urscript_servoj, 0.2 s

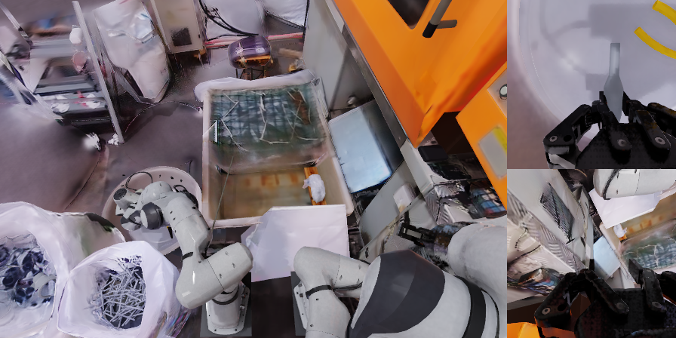R joints -19 -78 -9 -108 -12 59 -9, -6 -295 964, 41 -20 -89, 42 91 -1, 56. L joints 32 88 25 -62 -44 142 -74, 436 716 50, 1 0 -100, -61 -79 0, 26. Camera -187 46 1520, 55 1 -83, -1 -100 -3
servoj([-0.3301, -1.3553, -0.1496, -1.8858, -0.2099, 1.0348, -0.1611]) # right
rq_move(91) # right
servoj([0.5625, 1.5395, 0.4417, -1.0860, -0.7663, 2.4839, -1.2954]) # left
rq_move(178) # left

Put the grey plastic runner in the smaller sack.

rq_move(88) # right
servoj([0.4969, 1.3224, 0.4613, -1.3446, -0.7767, 2.4905, -1.2298]) # left
rq_move(255) # left
